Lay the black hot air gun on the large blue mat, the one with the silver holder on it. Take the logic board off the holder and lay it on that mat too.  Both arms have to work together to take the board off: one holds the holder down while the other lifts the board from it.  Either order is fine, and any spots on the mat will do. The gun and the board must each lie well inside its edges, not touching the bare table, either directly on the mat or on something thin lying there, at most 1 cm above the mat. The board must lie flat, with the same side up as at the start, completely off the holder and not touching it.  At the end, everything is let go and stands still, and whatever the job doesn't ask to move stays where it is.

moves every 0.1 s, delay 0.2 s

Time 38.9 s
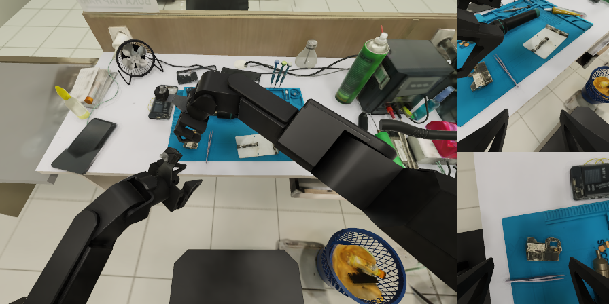C560 R467621336452587509518499598085e557579293 L475623302556559558572499431058e411599206

hold
hold
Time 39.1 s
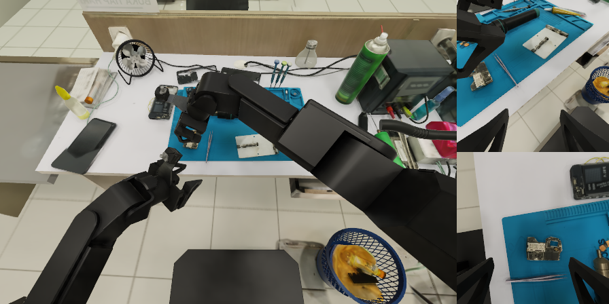C560 R467621336452587509518499598085e557579293 L475623302556559558572499431058e411599206

hold
hold
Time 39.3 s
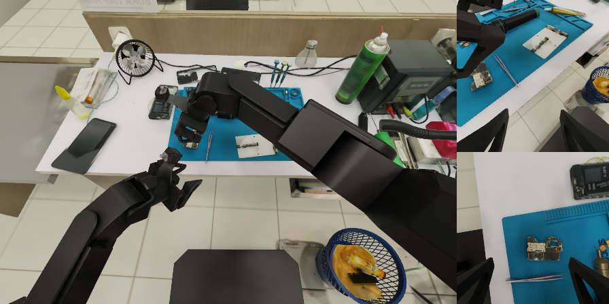C560 R467621336452587509518500598085e557579293 L475623302556559558572499431058e411599206

hold
hold
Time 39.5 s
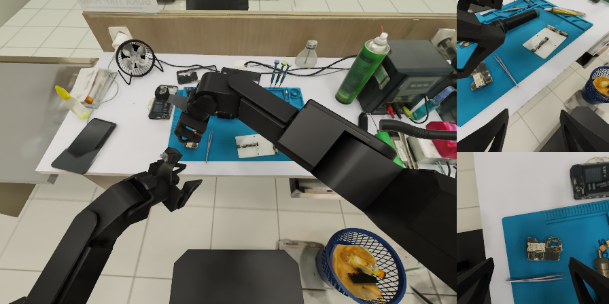C560 R467621336452587509518500598085e557579293 L475623302556559558572499431058e411599206

hold
hold
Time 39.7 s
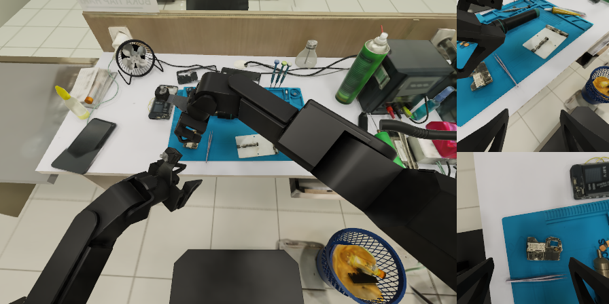C560 R467621336452587509518500598085e557579293 L475623302556559558572499431058e411599206

hold
hold
